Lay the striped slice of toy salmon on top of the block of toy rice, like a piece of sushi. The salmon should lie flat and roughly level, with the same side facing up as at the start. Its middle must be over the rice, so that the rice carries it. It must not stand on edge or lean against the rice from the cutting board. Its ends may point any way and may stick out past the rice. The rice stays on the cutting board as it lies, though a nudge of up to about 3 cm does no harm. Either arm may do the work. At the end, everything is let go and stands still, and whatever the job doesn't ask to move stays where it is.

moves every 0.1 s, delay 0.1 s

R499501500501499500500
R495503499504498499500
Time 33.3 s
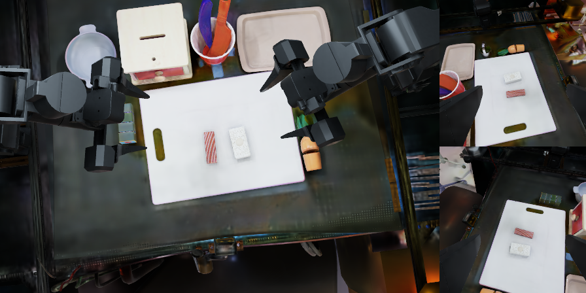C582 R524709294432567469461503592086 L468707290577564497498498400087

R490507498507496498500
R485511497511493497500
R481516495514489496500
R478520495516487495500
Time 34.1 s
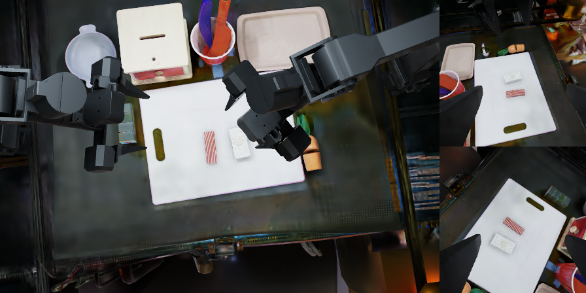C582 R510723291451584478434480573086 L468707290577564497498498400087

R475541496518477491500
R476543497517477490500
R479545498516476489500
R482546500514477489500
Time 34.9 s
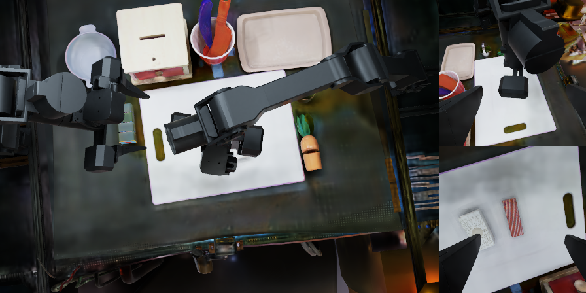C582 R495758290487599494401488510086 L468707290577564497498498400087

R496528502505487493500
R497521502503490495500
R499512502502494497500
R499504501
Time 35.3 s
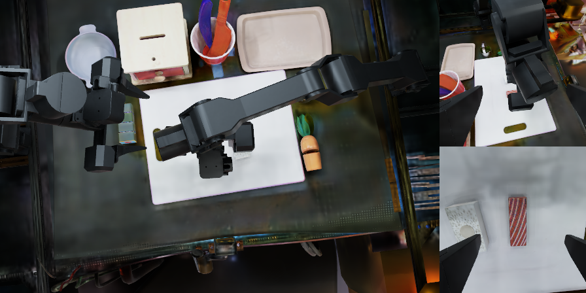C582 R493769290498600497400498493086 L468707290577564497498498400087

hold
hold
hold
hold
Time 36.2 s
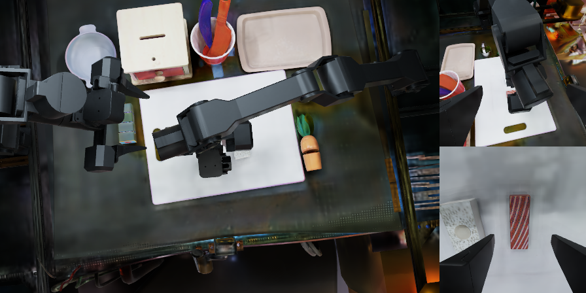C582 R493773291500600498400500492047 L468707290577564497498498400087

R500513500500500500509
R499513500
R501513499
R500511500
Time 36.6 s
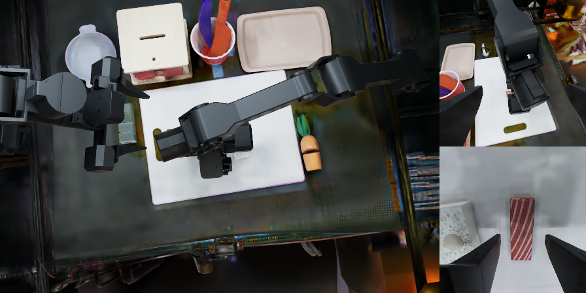C582 R494778291500600498400499491045 L468707290577564497498498400087

R500510500
R500507500
R500505500
R500502500500500500469
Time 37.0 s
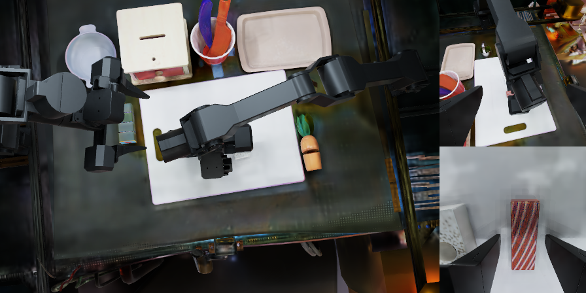C582 R494782291500600498400499491045 L468707290577564497498498400087

R500500500500500500469
R500500500500500500482
R500500500500500500494
R500500500500500500494
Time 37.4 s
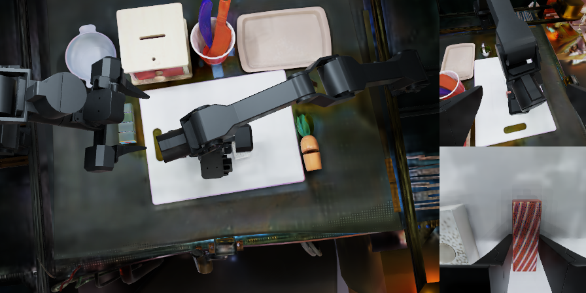C582 R494782291500600498400499491021 L468707290577564497498498400087

R500501500500500500494
R500496500500500500504
R500492500
R500485500
R500479500
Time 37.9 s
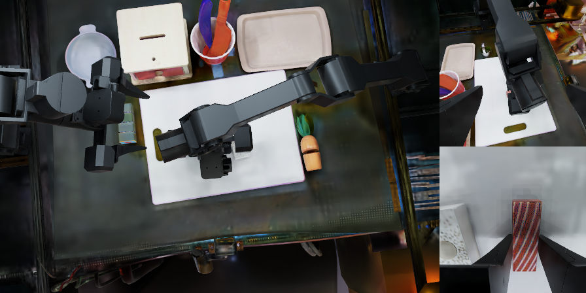C582 R494780291499600498400499491021 L468707290577564497498498400087

R502478500
R504480500
R503489501
R501497501
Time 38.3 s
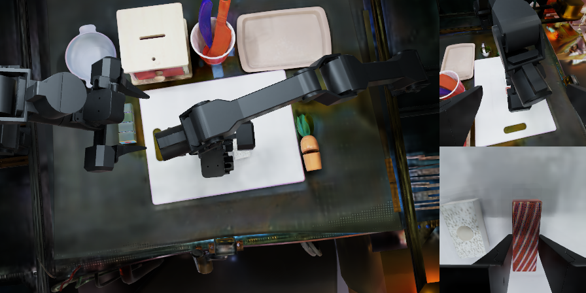C582 R495773291500600498400500491021 L468707290577564497498498400087

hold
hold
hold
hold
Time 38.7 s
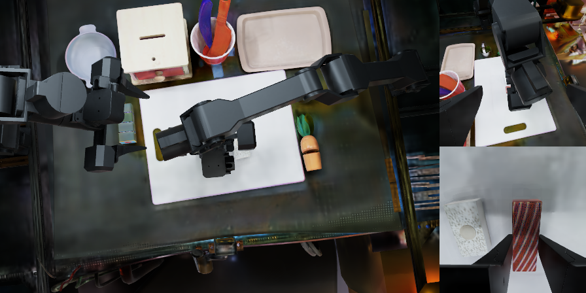C582 R495772291500600498400500491021 L468707290577564497498498400087

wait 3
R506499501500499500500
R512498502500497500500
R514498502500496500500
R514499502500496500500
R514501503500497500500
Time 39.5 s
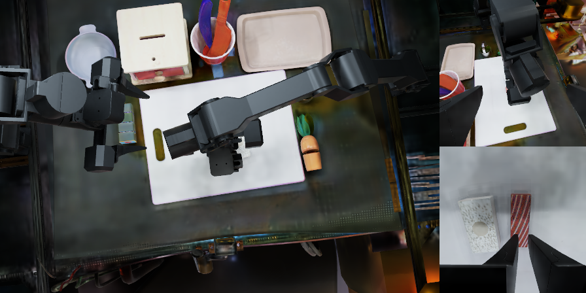C582 R499771292500600498401499488013 L468707290577564497498498400087

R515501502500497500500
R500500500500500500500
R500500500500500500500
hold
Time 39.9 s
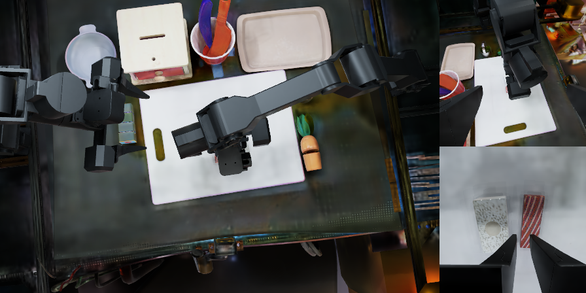C582 R502771292499600498401499485013 L468708290577564497498498400087

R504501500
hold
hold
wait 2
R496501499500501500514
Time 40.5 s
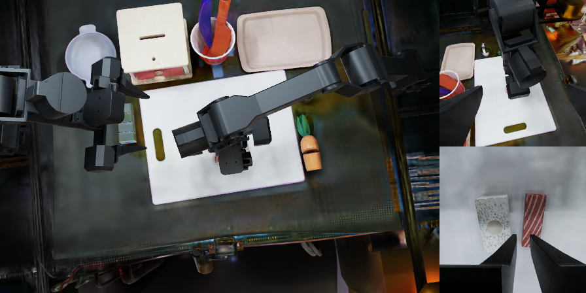C582 R503771293500600498401499485013 L468708290577564497498498400087

R492501498500503500514
R490504497500504500517
R490506496500504500510
R493508497500502500506
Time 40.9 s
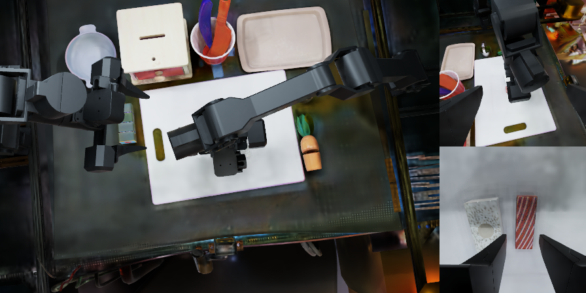C582 R500772291499600498401499489037 L468708290577564497498498400087

R496510499
R499513499
R499515499
R500513500
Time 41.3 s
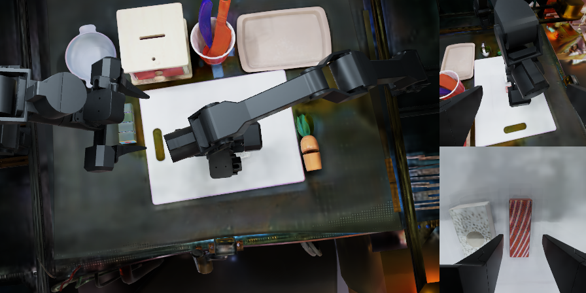C582 R498776291499600498400499490039 L468708290577564497498498400087

R500513501
R501512499
R501510500
R500507500
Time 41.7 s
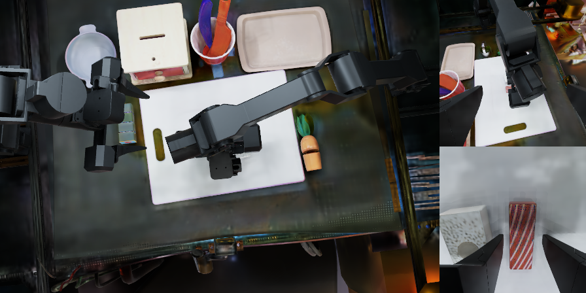C582 R498781291499600498400499490039 L468708290577564497498498400087

R500502500500501500475
R500501500500501500475
R501501500500500500488
R501501500500500500494
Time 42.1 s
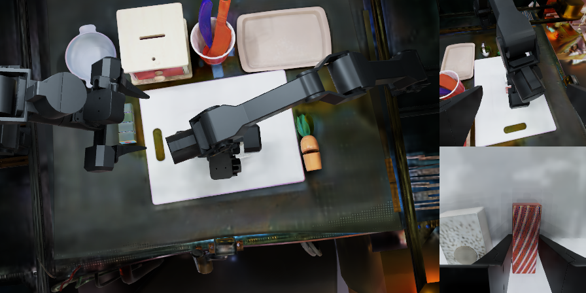C582 R498782291499600498400499491021 L468707290577564497498498400087

R500501501500500500494
R500501500500500500494
R500496500500500500504
R500492500
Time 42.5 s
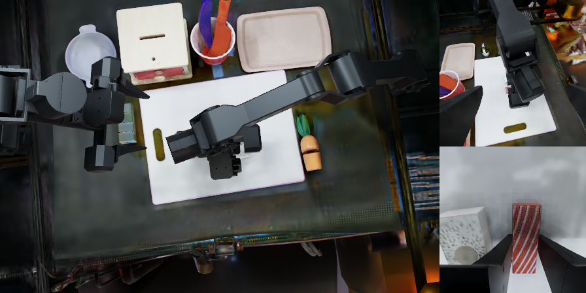C582 R498782291499600498400499491021 L468707290577564497498498400087

R501485500
R501479500
R502478501
R504481500
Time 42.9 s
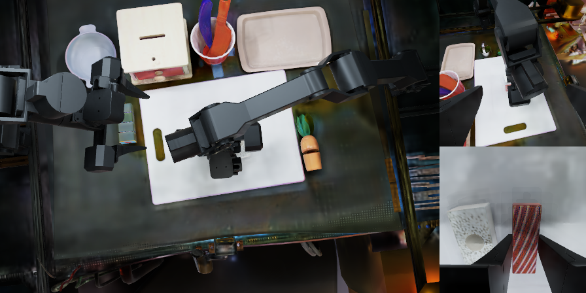C582 R499776291499600498400499491021 L468707290577564497498498400087

R503489501
R501496500
hold
hold
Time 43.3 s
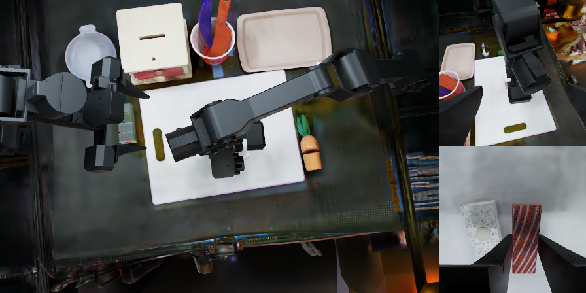C582 R500772291499600498400499491021 L468707290577564497498498400087

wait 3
R506498501500498500500
R511498502500496500500
R509498501
R510500501500497500500
R512500502500496500500
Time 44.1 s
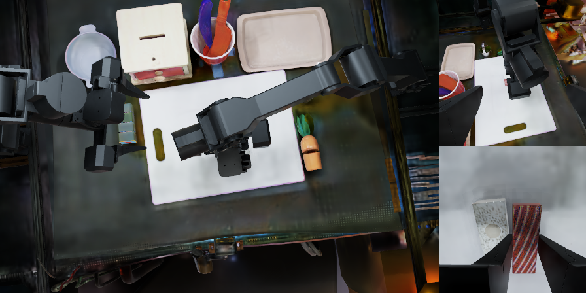C582 R503771292499600498401499487021 L468707290577564497498498400087

R514502503500496500500
R514501502500496500500
R513504501500496500500
R512507501500496500500
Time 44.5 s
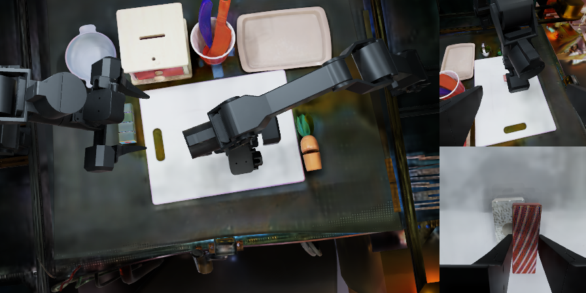C582 R508772293499600498402499482021 L468707290577564497498498400087

R509508501500496500500
R505508500
R501508499
R500506500
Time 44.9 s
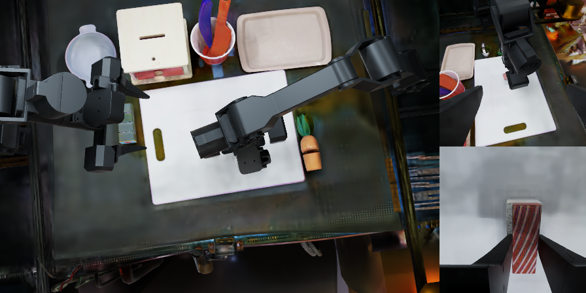C582 R511775293499600498402499478021 L468707290577564497498498400087

R500505499
R501503499500500500514
R501501500500500500512
R501501500500500500506
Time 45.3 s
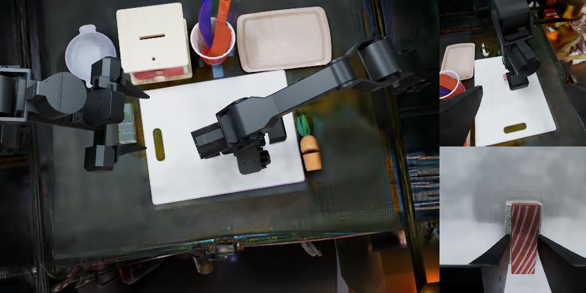C582 R511776293499600498402499478031 L468707290577564497498498400087

R500500499500500500495
hold
hold
hold
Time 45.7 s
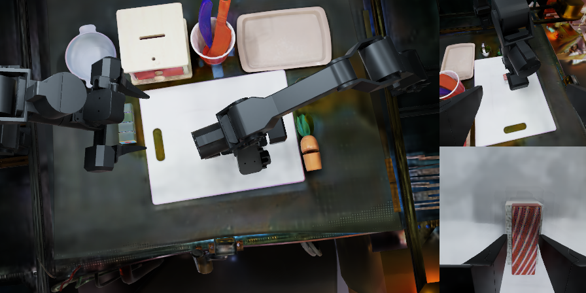C582 R511776293499600498402499478032 L468707290577564497498498400087

hold
R500495500500500500516
R500489500500500500516
R501477501500500500523
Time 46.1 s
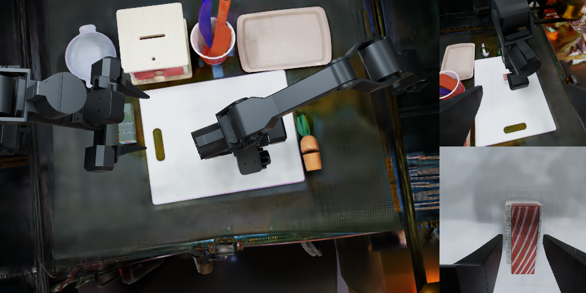C582 R511775293499600498402498478046 L468707290577564497498498400087

R503469501500500500514
R504467502500500500524
R505471502500500500513
R503484502500500500507
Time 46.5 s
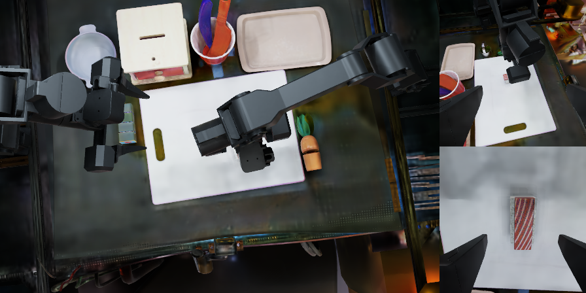C582 R512764293500600498402499478078 L468707290577564497498498400087

R501495500
hold
hold
hold
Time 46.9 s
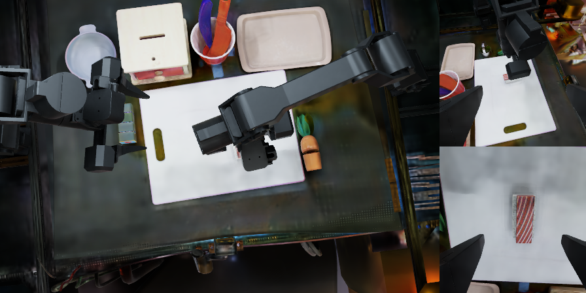C582 R513761294500600498402499478079 L468707290577564497498498400087

hold
hold
hold
hold
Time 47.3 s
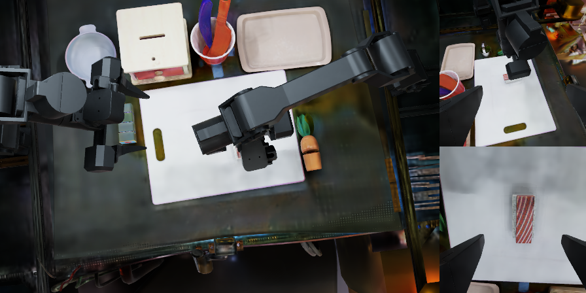C582 R513761294499600498402499478079 L468707290577564497498498400087

hold
hold
hold
hold
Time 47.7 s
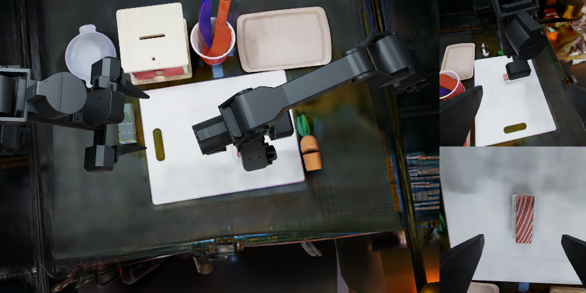C582 R513761294499600498402499478079 L468707290577564497498498400087

hold
hold
hold
hold
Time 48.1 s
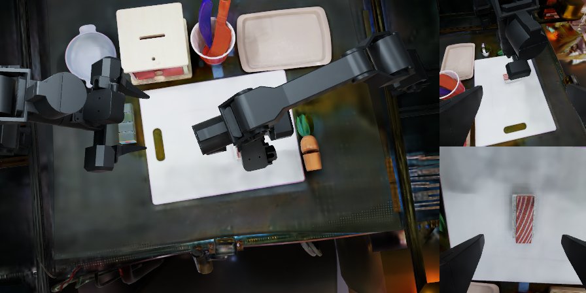C582 R513761294499600498402499478079 L468707290577564497498498400087

done
